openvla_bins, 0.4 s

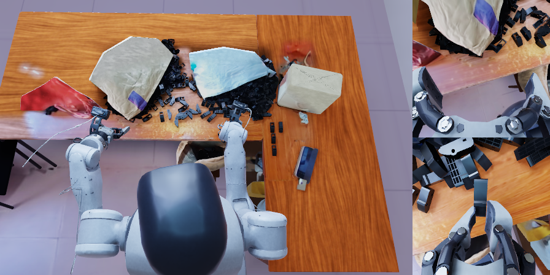R 138 -65 1349, 12 -22 97, 93 38 -3, 13. L -397 -63 1209, 23 -54 81, 96 25 -11, 126. Camera 1323, 1 -30 -95

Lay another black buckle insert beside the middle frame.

164 134 126 132 125 113 0 128 128 128 128 128 128 255
